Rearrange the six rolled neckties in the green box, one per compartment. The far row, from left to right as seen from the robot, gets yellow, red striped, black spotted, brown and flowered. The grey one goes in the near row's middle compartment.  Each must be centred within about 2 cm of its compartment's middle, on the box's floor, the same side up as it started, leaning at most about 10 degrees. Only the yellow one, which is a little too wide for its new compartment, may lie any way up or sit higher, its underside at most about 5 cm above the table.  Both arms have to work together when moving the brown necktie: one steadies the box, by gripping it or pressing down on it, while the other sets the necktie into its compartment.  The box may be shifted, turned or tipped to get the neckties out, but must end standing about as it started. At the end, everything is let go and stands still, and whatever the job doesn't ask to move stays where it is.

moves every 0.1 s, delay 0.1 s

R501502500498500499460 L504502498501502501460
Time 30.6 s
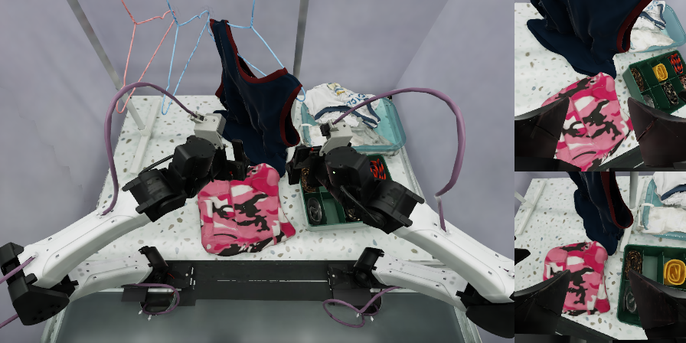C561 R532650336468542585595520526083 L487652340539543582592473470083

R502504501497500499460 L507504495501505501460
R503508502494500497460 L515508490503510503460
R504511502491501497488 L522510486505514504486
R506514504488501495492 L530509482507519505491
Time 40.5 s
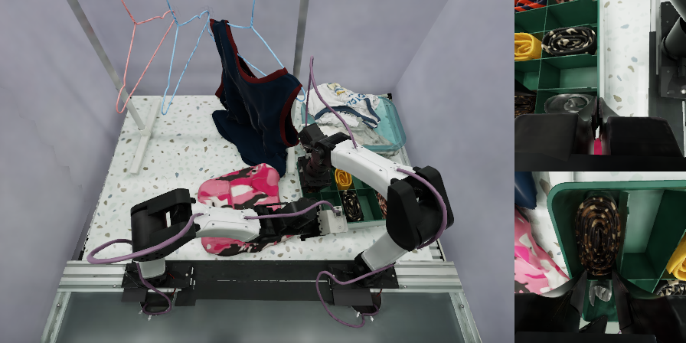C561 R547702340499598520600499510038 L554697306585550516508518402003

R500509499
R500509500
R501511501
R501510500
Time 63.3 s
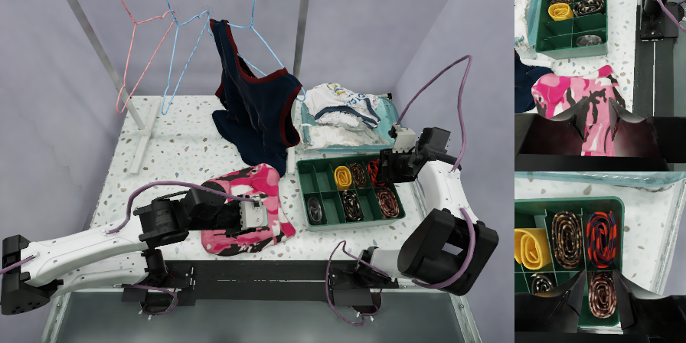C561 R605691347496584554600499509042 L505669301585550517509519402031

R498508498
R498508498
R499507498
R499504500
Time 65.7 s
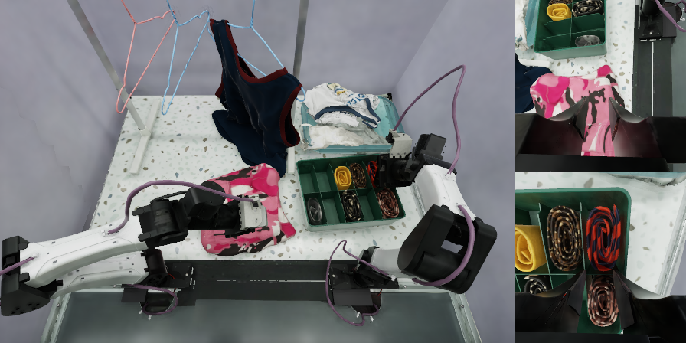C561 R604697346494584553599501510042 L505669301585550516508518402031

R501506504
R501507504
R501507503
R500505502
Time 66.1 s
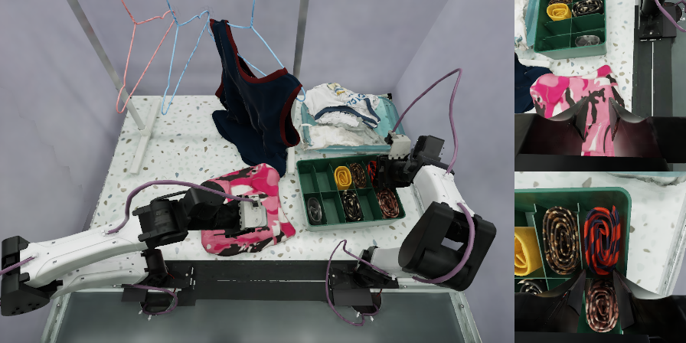C561 R605699346494584554599501510042 L505669301585550516508518402031

R500501502
R500499502
hold
hold
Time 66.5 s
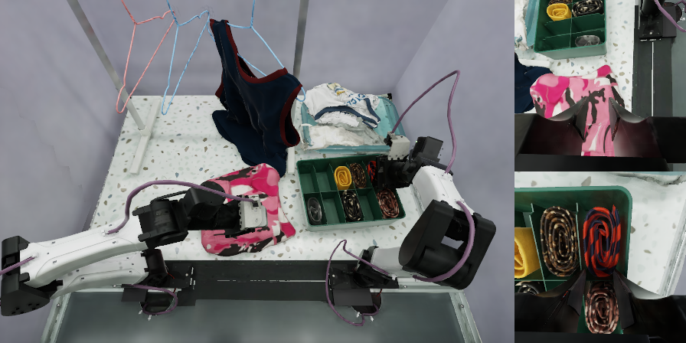C561 R605699347494584554599501510042 L505669301585550516508518402031

hold
R500502502
R500505502
R500506502
R499506502
R500504502
R500503501
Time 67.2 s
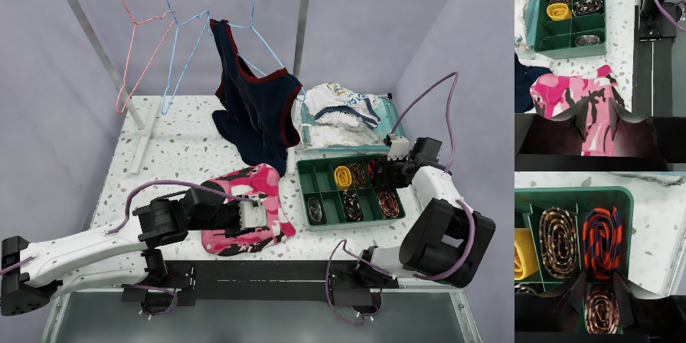C561 R605701347493584554599501511042 L505669301585550516508518402031

R502502501500501499460
R502502500500501499460
R502502500499501499463
R501502500499501499463
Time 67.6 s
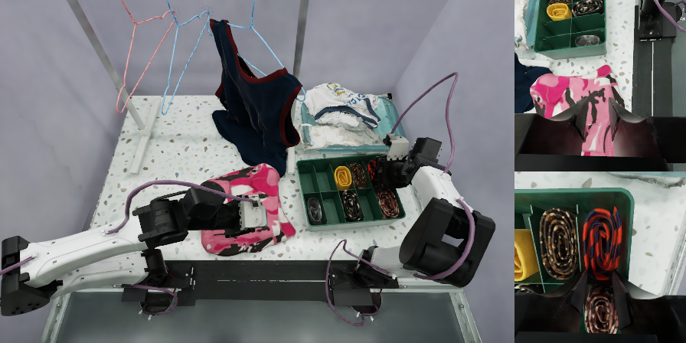C561 R605701347493584555599501511038 L505669301585550516508518402031

R501501500499501499463
R502501500
R502502500
R502502500
R502502499
R502501500
R502501499
R502501500
R502502499
R502502499
R502502499
R501485505501500498490
R500468510503499497490
R500463509503500497490
R499461508503500498490
R499461503502501498490
R499458500
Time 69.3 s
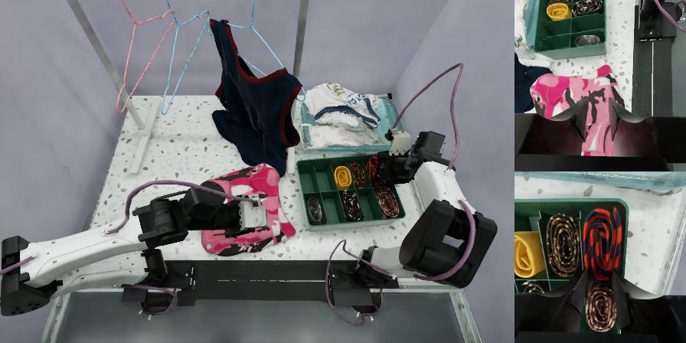C561 R605695349493584555599500511037 L505669301585550516508518402031

R498453498
R498450496
R497445494
R496442492
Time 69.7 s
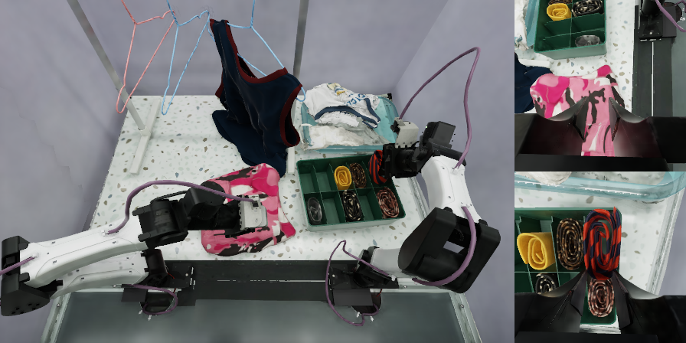C561 R605681349494583556599499512037 L505669301585550516508518402031

R485447488500503499490
R473454484501505499490
R461477482501505501490
R457494483501504502490
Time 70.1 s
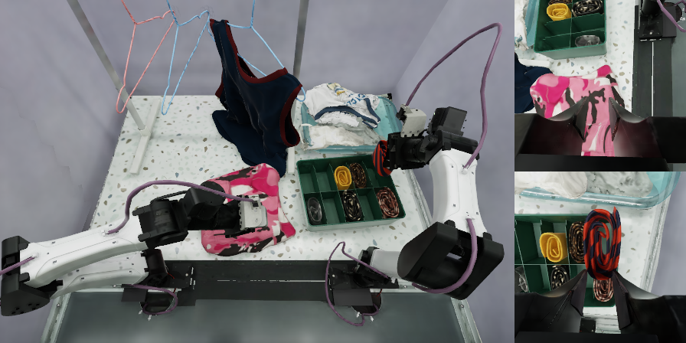C561 R597670347494581558599498512037 L505669301585550516508518402031

R460509486502505502490
R473514489500506501490
R473504495504506501490
R471491501508506500490
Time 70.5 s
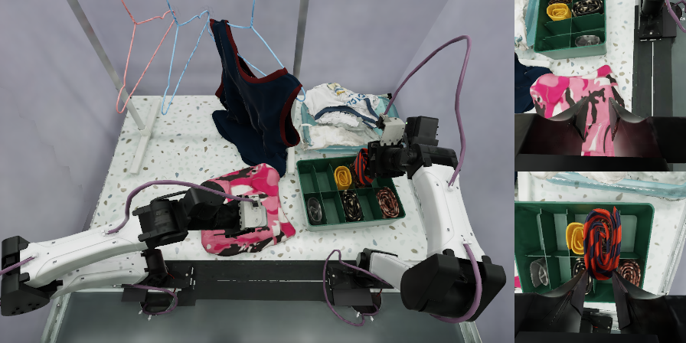C561 R585676343492583556599501512037 L505669301585550516508518402031

R465487501511504500490
R460487500511504500490
R463489500510505501490
R467491500509507501490
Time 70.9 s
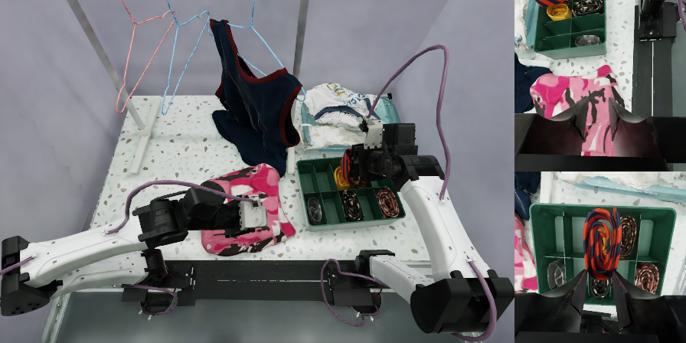C561 R573674341490579560599500516037 L505669301585550516508518402031

R479491502508508501490
R486495503508508501490
R490497504508508500490
R489500503507507500490
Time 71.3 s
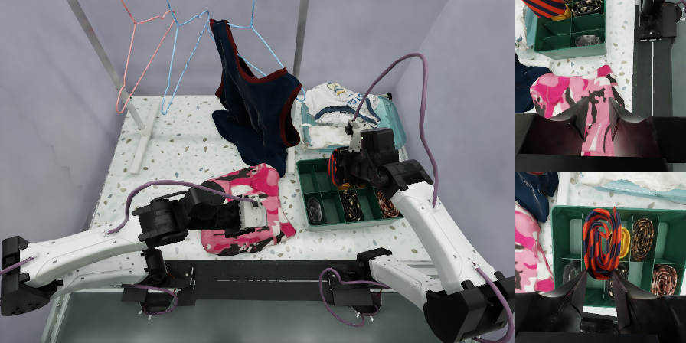C561 R565675340490577563599501515037 L505669301585550516508518402031

R488498504507505500490
R493494506507506501490
R498495506507506501490
R501497506506505500490
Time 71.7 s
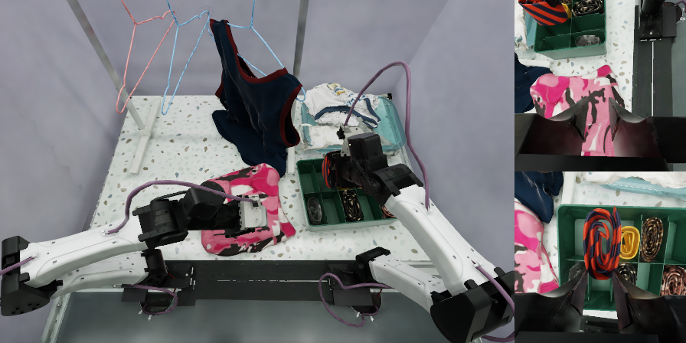C561 R561678340491576564599501514037 L505669301585550516508518402031

R501500505506504500490
R500500505505504500490
R500500505506504500490
R500496506506504500490
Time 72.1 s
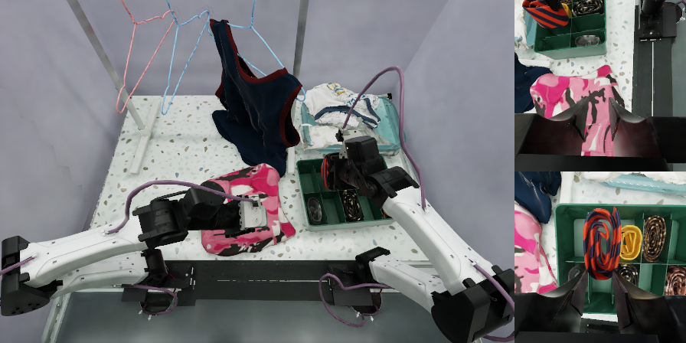C561 R561680340491576564599500513037 L505669301585550516508518402031

R501494506506503500490
R501491506506503500490
R502491505506503500490
R502491504505503500490
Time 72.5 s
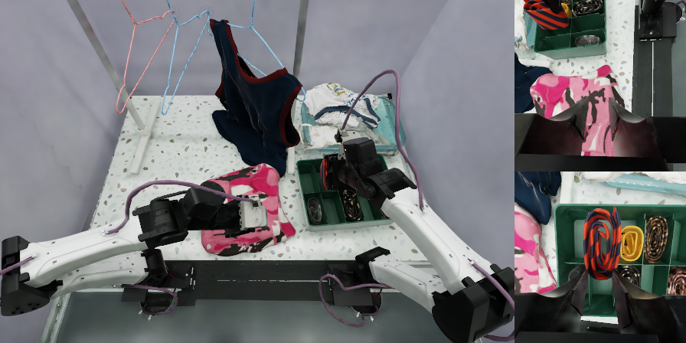C561 R560681340491575565599500513037 L505669301585550516508518402031

R502492504505503500490
R502491504505503500490
R502491504505503500490
R502491504504503500490
R502491504504503500490
R502491504504503500490
R502491504504503500490
R502491504504503500490
R502492504504503500490
R501492504504502500490
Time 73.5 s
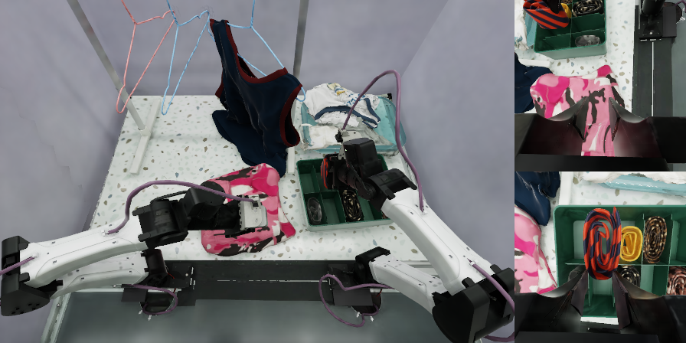C561 R561680340493575566599500511037 L505669301585550516508518402031

R500493503504501500490
R499494503
R499495502
R500496502
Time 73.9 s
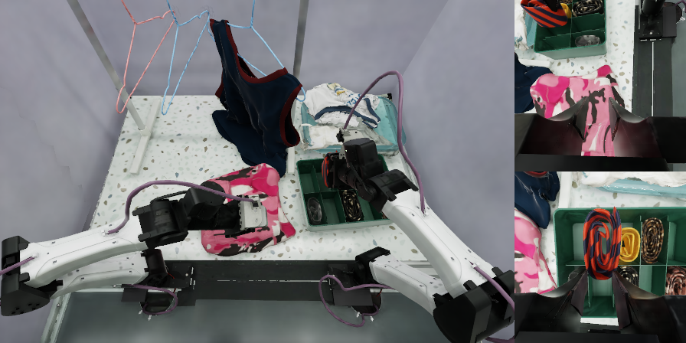C561 R561680340493574567599499511037 L505669301585550516508518402031

R500497502
R500497502
R500497502
R500497502
R500497502
R500498502
R500498502
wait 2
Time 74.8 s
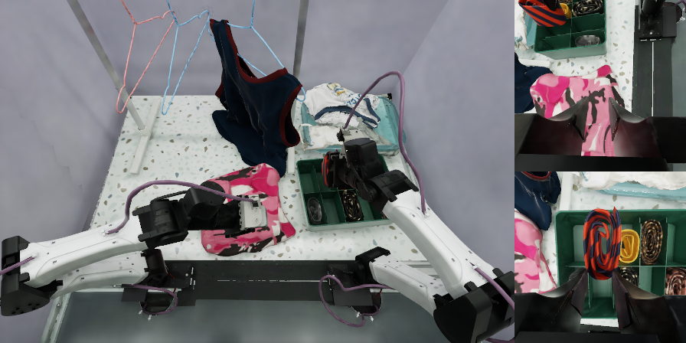C561 R561679341493573568599500510037 L505669301585550516508518402031

hold
R499502500501500500490
R499505501503500501490
R499506500503500501490
R499510499503500500490
R498510500504500500490
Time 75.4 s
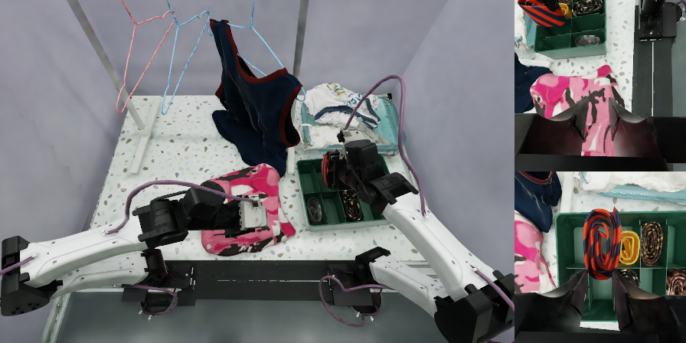C561 R561680341493570571599500510037 L505669301585550516508518402031

R498509500503500500490
R499506500
R500503501
R500503501
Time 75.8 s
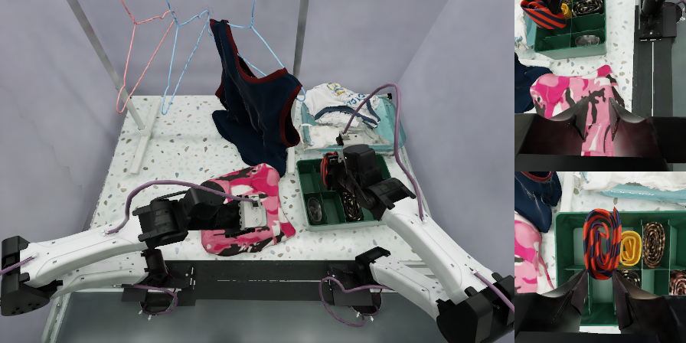C561 R560681341493568573599500510037 L505669301585550516508518402031

R500504499
R500505499
R500505498
R501505498
R501505498
R500505498
R500505498
R500505498
R500505498
R500505498
R500509498497500499490
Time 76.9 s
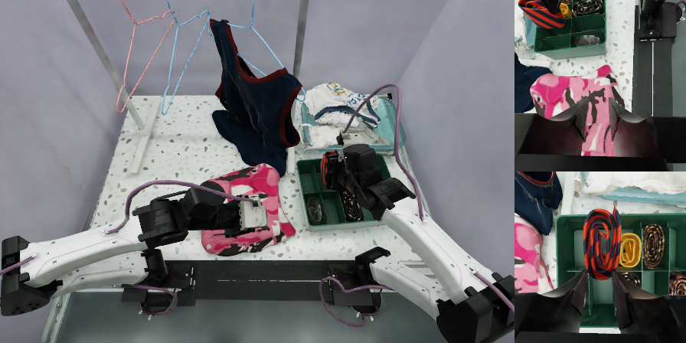C561 R560681342493568573599500510037 L505669301585550516508518402031

R500513499496500499490
R500514500495500498490
R500516500494500498490
R500514500495500498490
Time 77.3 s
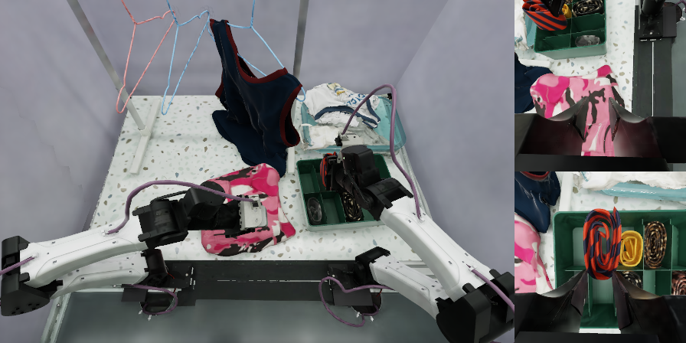C561 R560684341494570571599499510037 L505669301585550516508518402031

R500513500495500499490
R500512501495500499490
R500513501494500500490
R500510501495500500490
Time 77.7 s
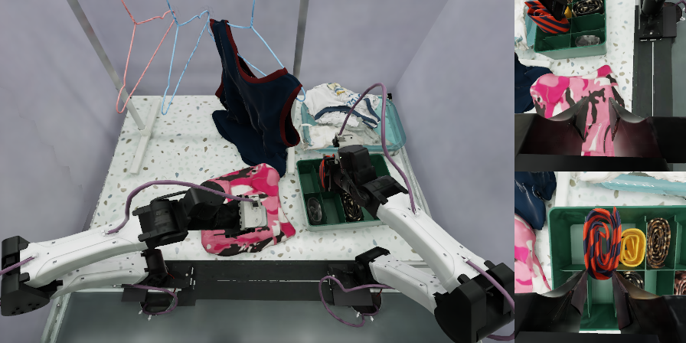C561 R560687342494573568599498510037 L505669301585550516508518402031

R501508499496500500490
R500504499497499500490
R500503499
R500503499
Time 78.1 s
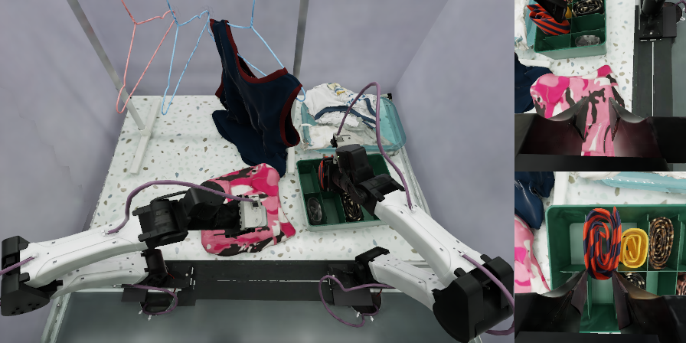C561 R560688342495574567599498511037 L505669301585550516508518402031

R500503499
R500503499
R500503499
R500503499
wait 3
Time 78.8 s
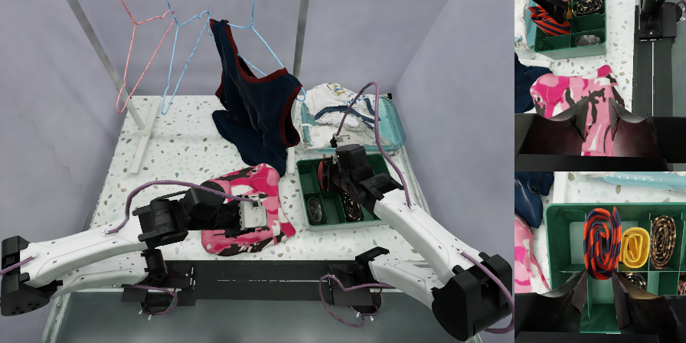C561 R560689342494575566599499511037 L505669301585550516508518402031

hold
hold
hold
hold
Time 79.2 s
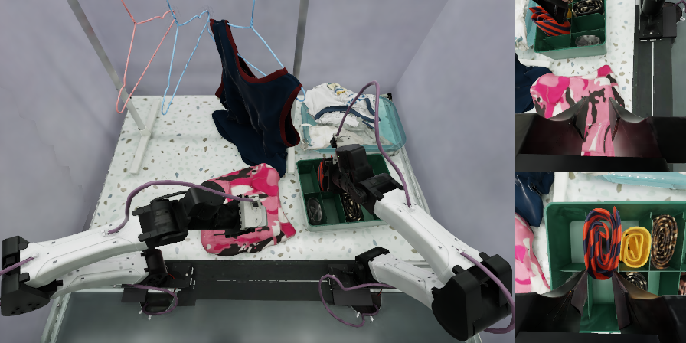C561 R560689341494575566599499511037 L505669301585550516508518402031

R500498501
R500498501
R500498501
R500503502498500500490
R501508503496500500490
R501514505495500500490
R500516505494500500490
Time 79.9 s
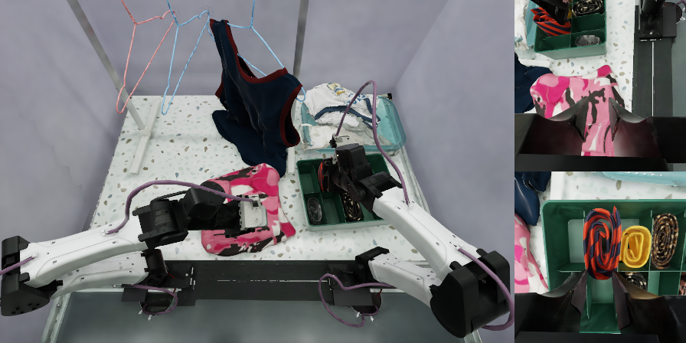C561 R560691342494578563599499511037 L505669301585550516508518402031

R500511504497500500490
R500510504
R499508503
R499510503501500500490
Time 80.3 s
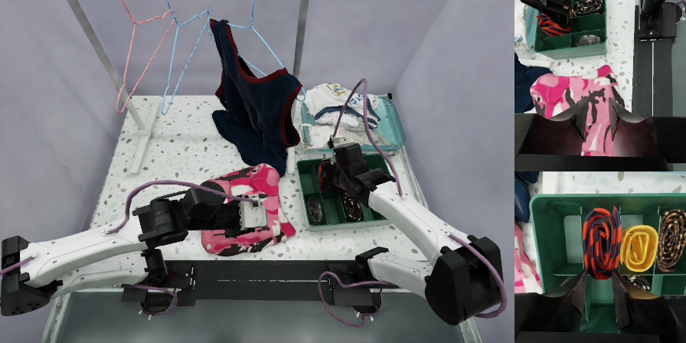C561 R561695342494580559599499511037 L505669301585550516508518402031

R499512502
R500514501
R500514501
R500514501
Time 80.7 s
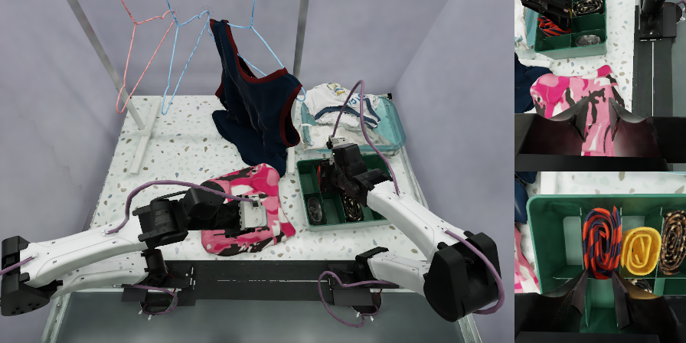C561 R560697343495581559599499511037 L505669301585550516508518402031

R500513501
R500510501
R500507501
R500505501
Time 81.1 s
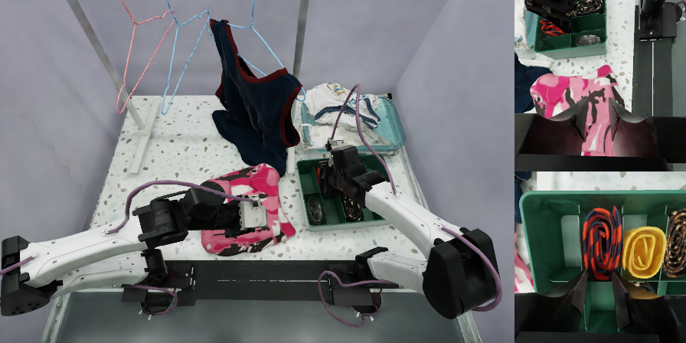C561 R560699343495580559599499511037 L505669301585550516508518402031

R500505500
R500504501
R500502501
hold
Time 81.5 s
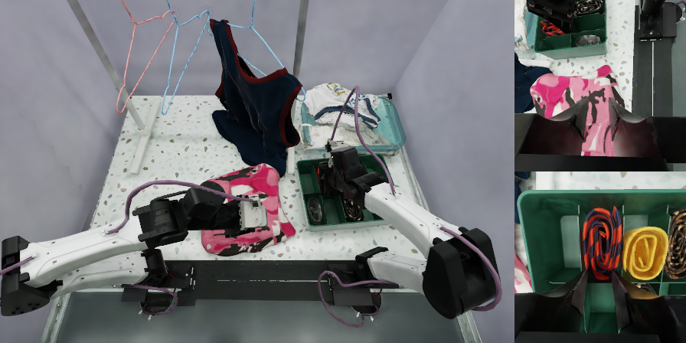C561 R560700343494580559599499511037 L505669301585550516508518402031

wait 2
R500500501500500500514
R500499501500500500508
R500498501500500500508
R499498500
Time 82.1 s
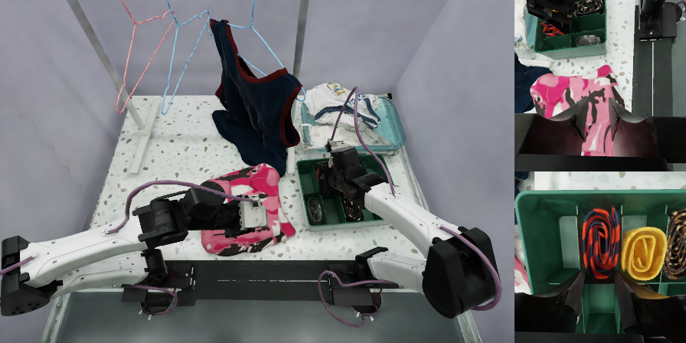C561 R561700343495580560599498511045 L505669301585550516508518402031

R499498500
R499498499
R499498499
R499498499
R499498499
R499498499
R499498499
R499498499
R499498500
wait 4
R499491499
R500485500
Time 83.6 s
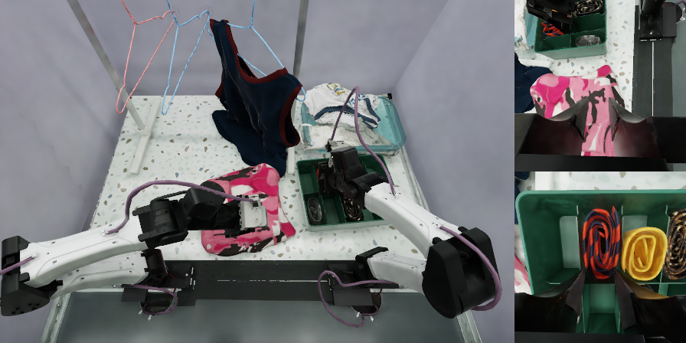C561 R561700343495580559599498511045 L505669301585550516508518402031

R500471500
R501460499
R510454500497501500515
R519455501492501499515
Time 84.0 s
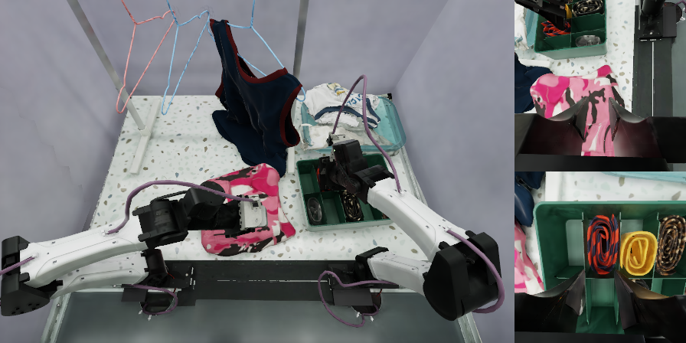C561 R560689345493579560599500511048 L505669301585550516508518402031

R532474503485501498512
R535494502480499497500
R528511497479497497500
R519520493482495497500
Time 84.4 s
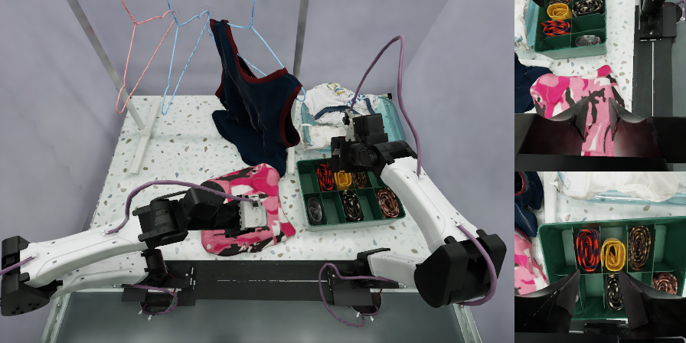C561 R570681350497586551600500506059 L505669301585550516508518402031

R512518493488495499500
R509516497491496499500
R508514500494497499500
R507512501495498499500
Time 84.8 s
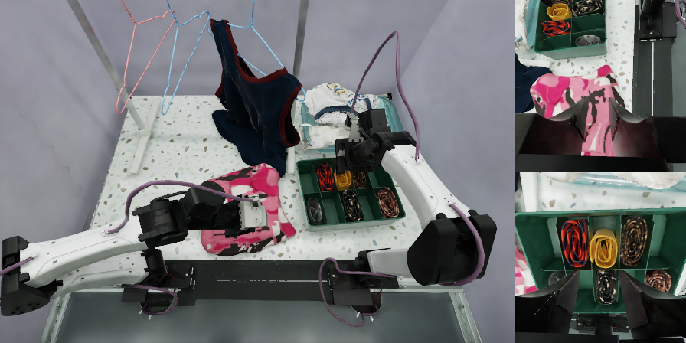C561 R574685349497591542600499509059 L505669301585550516508518402031

R505510501497498499500
R503509501
R502511501
R502513501
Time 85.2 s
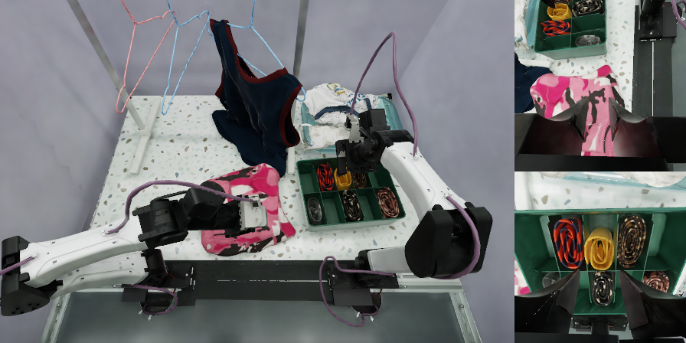C561 R575687349497592540599499510059 L505669301585550516508518402031

R502514501
R502514500
R502513498
R502511498
